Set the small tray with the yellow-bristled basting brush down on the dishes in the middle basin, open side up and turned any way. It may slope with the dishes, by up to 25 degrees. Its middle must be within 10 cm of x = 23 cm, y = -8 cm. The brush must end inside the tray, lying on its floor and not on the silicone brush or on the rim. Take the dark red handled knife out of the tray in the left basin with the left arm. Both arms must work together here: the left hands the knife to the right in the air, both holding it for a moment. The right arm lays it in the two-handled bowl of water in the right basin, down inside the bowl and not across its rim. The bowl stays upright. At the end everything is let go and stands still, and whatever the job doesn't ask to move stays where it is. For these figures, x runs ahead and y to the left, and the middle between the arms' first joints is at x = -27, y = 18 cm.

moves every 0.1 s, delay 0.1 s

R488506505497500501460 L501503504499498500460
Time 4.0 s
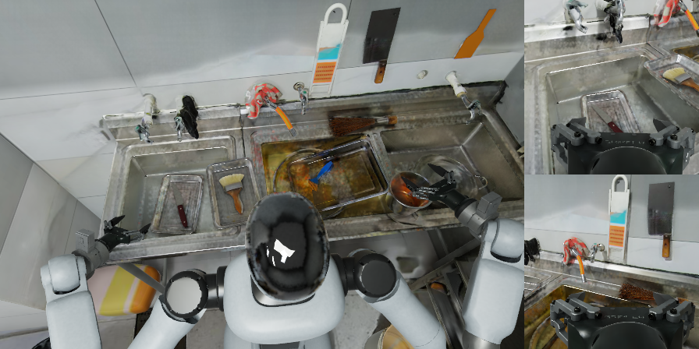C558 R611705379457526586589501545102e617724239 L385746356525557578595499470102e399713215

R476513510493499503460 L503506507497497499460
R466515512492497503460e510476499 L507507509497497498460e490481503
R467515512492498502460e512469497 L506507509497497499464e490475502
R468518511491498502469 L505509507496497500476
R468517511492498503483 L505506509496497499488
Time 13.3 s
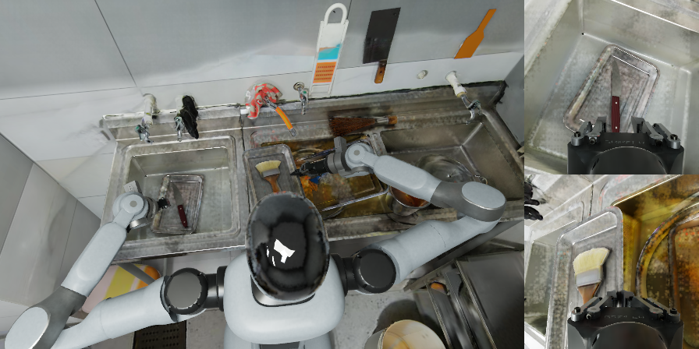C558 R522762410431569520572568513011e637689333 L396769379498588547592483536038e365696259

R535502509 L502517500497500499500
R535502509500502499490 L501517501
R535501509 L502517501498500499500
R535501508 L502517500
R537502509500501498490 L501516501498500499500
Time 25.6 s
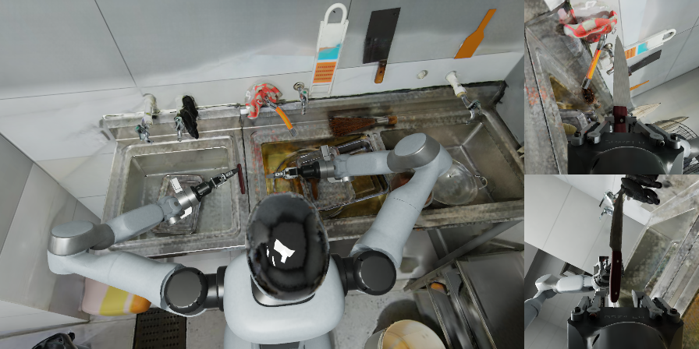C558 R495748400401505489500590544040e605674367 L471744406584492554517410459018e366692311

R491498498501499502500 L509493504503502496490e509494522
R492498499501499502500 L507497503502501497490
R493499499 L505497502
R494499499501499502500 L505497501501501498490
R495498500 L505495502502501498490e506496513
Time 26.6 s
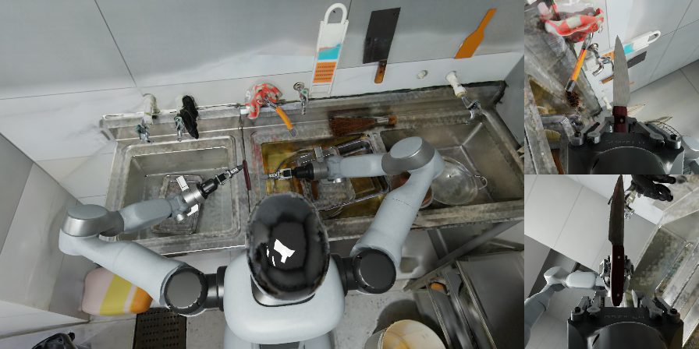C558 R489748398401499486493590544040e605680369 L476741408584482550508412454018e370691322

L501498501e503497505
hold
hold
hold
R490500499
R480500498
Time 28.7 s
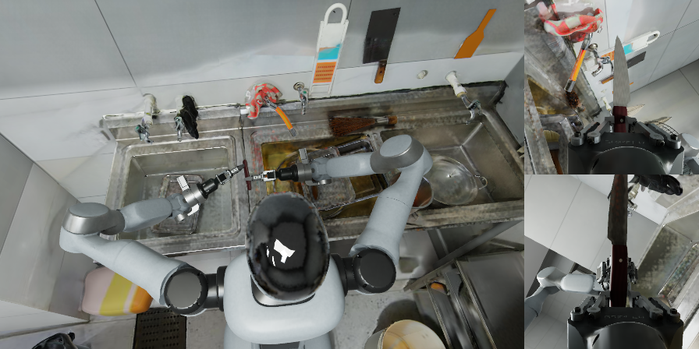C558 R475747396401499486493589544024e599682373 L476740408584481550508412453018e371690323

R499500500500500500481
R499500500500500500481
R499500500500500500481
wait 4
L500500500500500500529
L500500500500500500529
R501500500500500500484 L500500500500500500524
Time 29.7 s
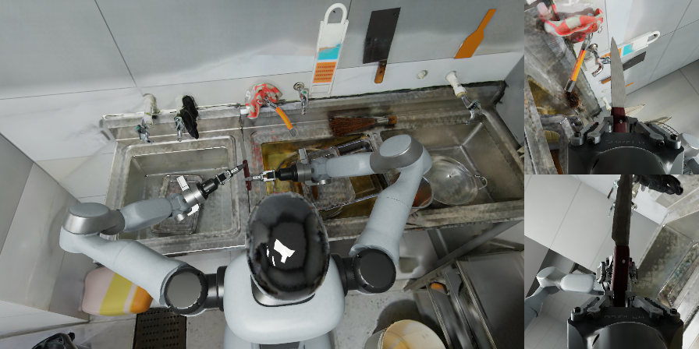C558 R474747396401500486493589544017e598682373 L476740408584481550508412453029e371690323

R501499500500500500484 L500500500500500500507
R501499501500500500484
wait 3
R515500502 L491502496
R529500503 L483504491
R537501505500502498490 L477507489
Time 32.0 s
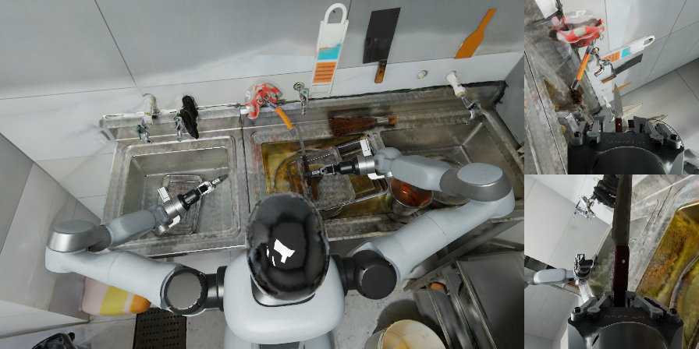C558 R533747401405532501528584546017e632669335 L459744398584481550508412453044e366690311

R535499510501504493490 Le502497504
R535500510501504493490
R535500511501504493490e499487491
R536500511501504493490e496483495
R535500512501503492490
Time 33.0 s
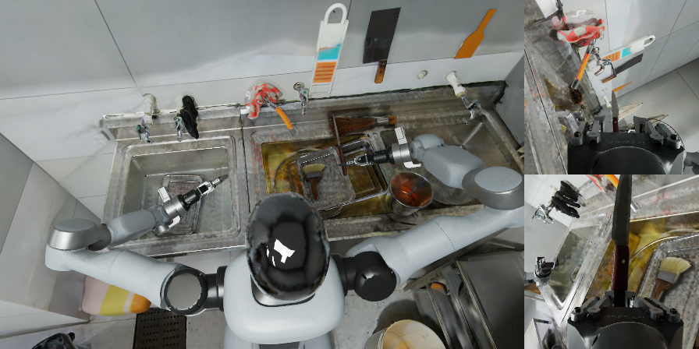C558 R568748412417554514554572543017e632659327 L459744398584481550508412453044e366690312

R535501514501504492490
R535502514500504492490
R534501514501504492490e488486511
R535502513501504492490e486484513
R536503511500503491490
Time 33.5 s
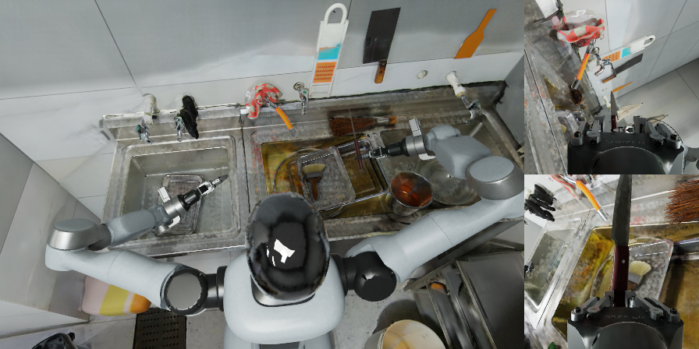C558 R585748420426564520566564541017e628653330 L459744398584481550508412453044e366690312

R536503512500504492490
R536503511501504492490
R536504509501504491490
R536503508500504491490e489491509
R536502508500504491490e488491511
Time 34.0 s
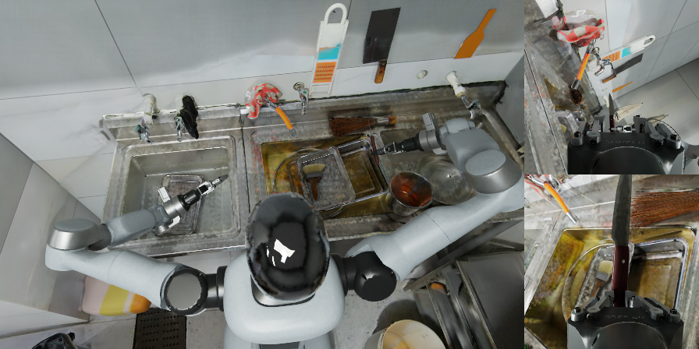C558 R602749425437573526577553537017e625650332 L459744398584481550508412453044e366690312

R537503507501504490490
R537503506501504491490
R537503504501504491490
R538503505501504491490
R537503502501504491490e494495505
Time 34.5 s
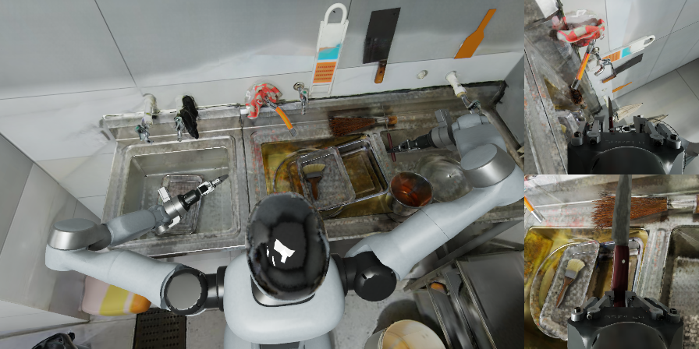C558 R620750429451582531586539532017e622648334 L459744398584481550508412453044e366690312

R538503502501505490490e493494505
R537505498500505490490
R536504498501504491490
R536503497501504491490
R537504496501504490490
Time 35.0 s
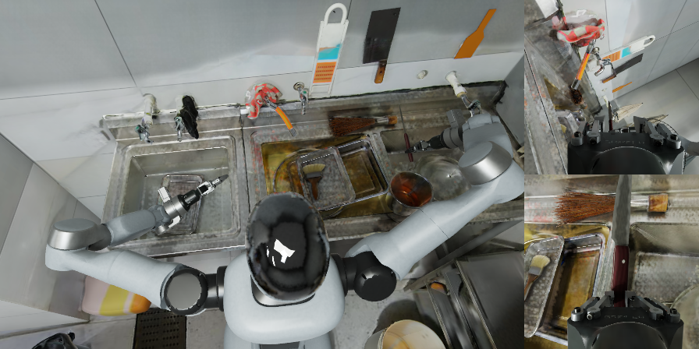C558 R639752429468588536594524525017e621646335 L459744398584481550508412453044e366690312

R536506495501504490490
R535507495501505491490
R534510494500505491490
R533511493500504491490
R532512492501504491490
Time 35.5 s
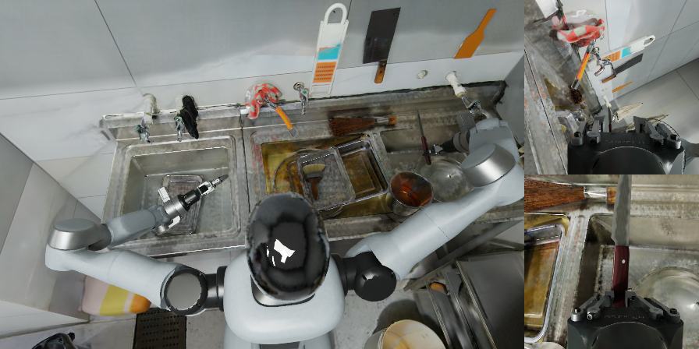C558 R657756428487591540598506517017e622646333 L459744398584481550508412453044e366690312

R532515491501504491490
R530517491500504492490
R530517491500504492490
R529520490500504492490
R527522489500504492490
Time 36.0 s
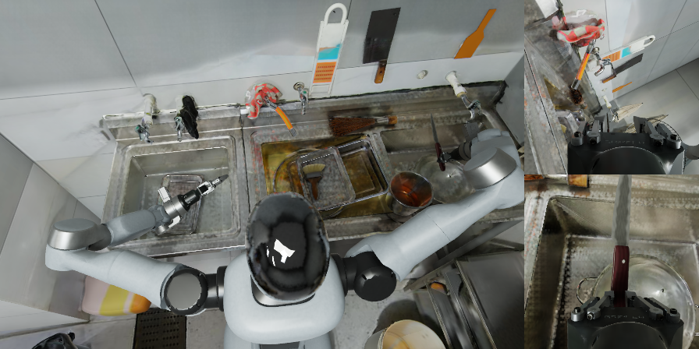C558 R674763425505591542599490510017e624649332 L459744398584481550508412453044e366690312

R525524488500503492490
R524525488500503493490
R522523489500503494490
R518519491500503495490
R514515494501502495490
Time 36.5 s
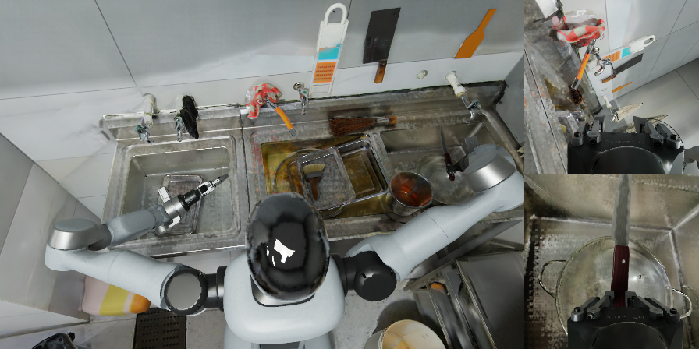C558 R687774419519589542597477504017e627654333 L459744398584481550508412453044e366690312

R507509497e505506496
R505508497500501498490
R508507498
R507507498500501498490
R508506497
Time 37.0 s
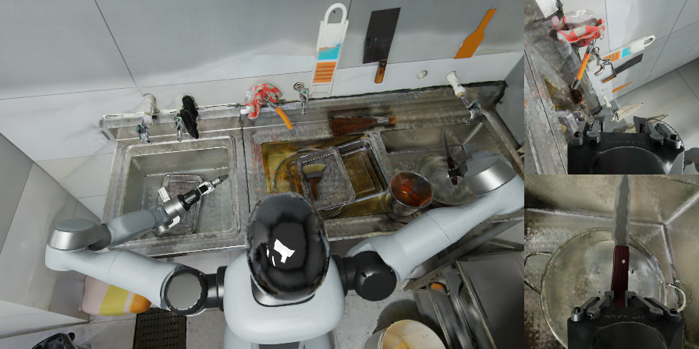C558 R692779418525587542596472501017e629657332 L459744398584481550508412453044e366690312

R505505499500501498490
R505504499
R503503499
R503504499501500499490
R504503500
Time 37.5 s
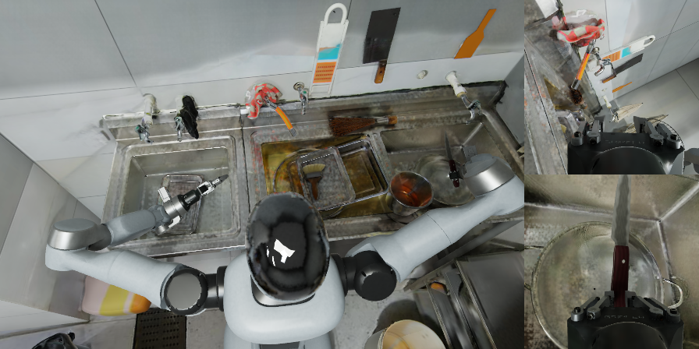C558 R694781417527587542595470500017e629658333 L459744398584481550508412453044e366690312

R503504499500500499490
R502502500
hold
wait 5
R501513499
R501527498
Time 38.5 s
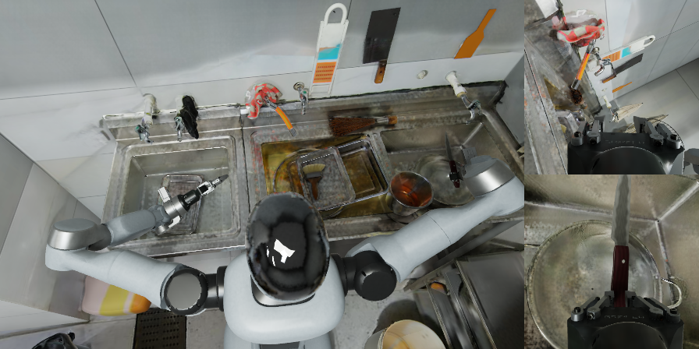C558 R695783417528586543595469500017e630660333 L459744398584481550508412453044e366690312

R500536495
R500536497
R500520499
R501517498
R501519501
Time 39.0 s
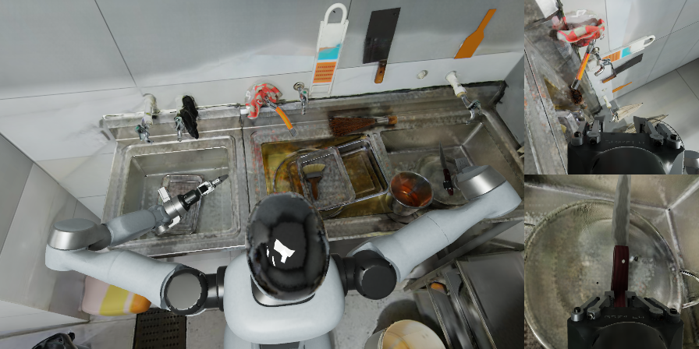C558 R695797416528586542595469500017e632669336 L459744398584481550508412453044e366690312

R500522498
R501513498e504510498
R501509500e503508498
R500510500
R499511499
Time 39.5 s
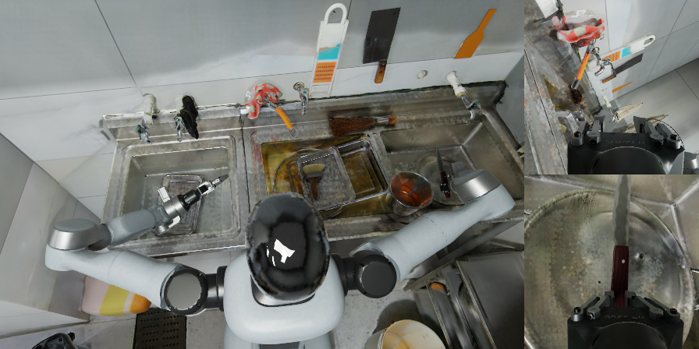C558 R696804416528586542595469500017e633675337 L459744398584481550508412453044e366690312

R500509499
R501507500
R501506500
R500505500
R499505500
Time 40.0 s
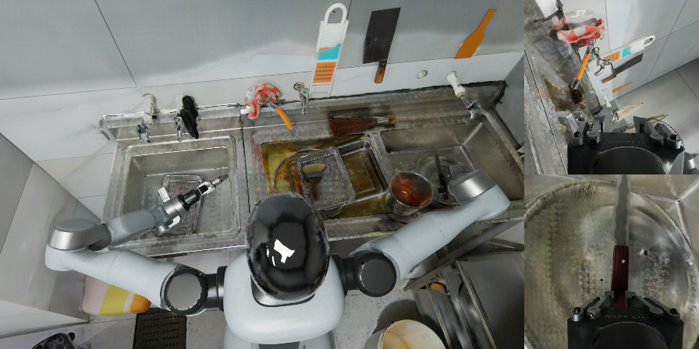C558 R696808416528586542595469500017e633678338 L459744398584481550508412453044e366690312

R500505500
R500504500
hold
hold
hold
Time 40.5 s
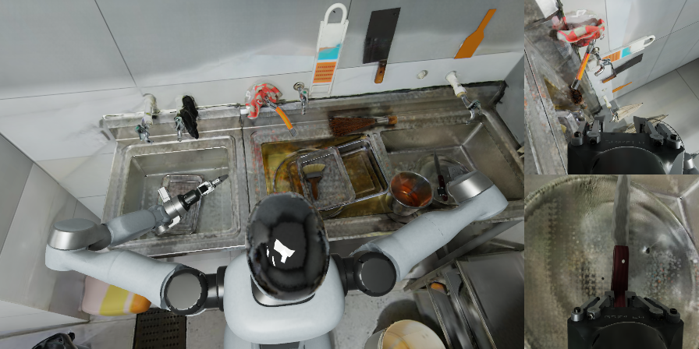C558 R696810416528586542595469500017e633680339 L459744398584481550508412453044e366690312

hold
R500499500500501500526
R500500500500501500526
R499500500500500500521
R499500499500500500506
hold
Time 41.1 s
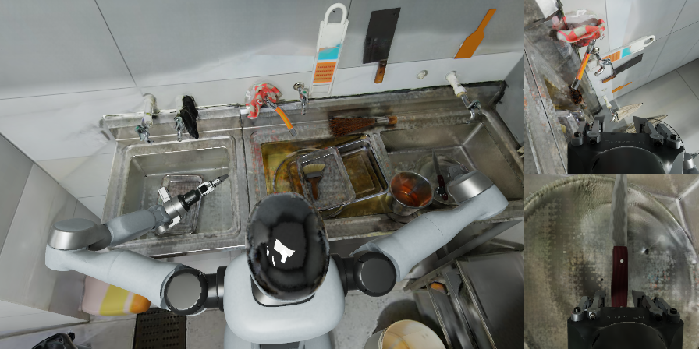C558 R696810416528586542595469499040e633679338 L459744398584481550508412453044e366690312

hold
hold
R496487493
R491473487
R490463489
R491461492
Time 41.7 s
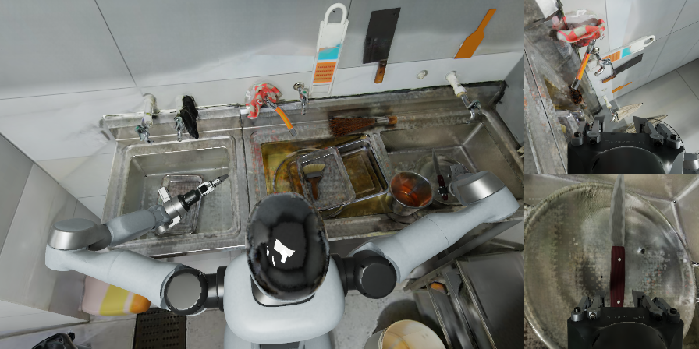C558 R694802413529586542595468499041e634672334 L459744398584481550508412453044e366690312

R495455497500500500519
R497451500500500500519
R499448502500500500512e492468483
R499449500e492471482
R499470502
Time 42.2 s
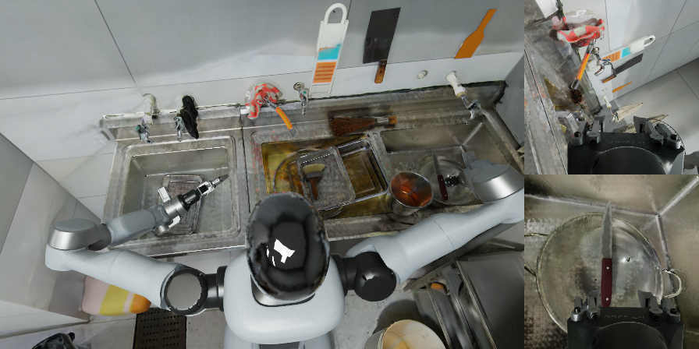C558 R693779411529586541595469499059e631656327 L459744398584481550508412453044e366690312

R500490501
R499502498
R499502499
R499501499
hold
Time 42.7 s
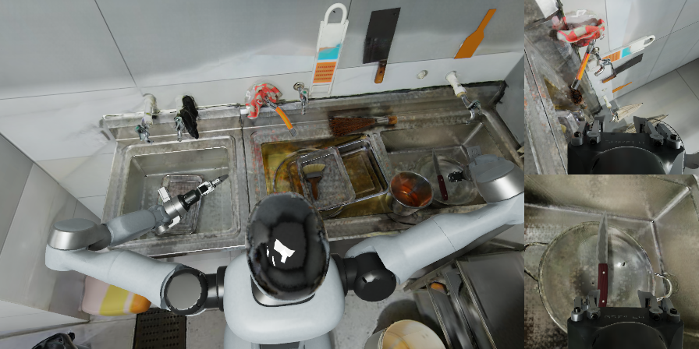C558 R693773411529586542595468499059e629652324 L459744398584481550508412453044e366690312

hold
hold
hold
hold
hold
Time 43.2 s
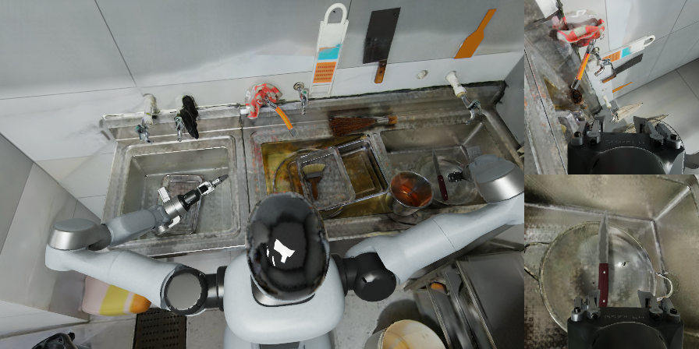C558 R693773411529586542595469499059e630652324 L459744398584481550508412453044e366690312

hold
hold
hold
hold
hold
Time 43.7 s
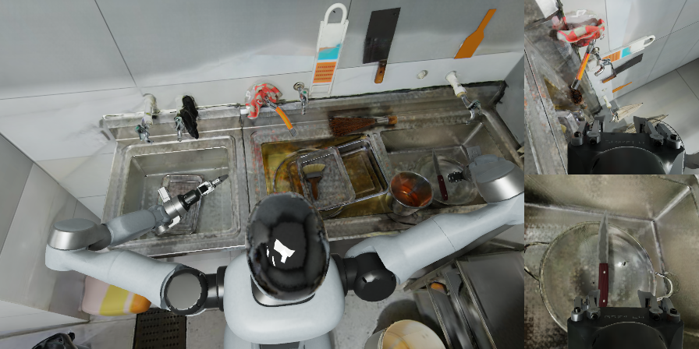C558 R693773411529586542595469499059e630652324 L459744398584481550508412453044e366690312

done
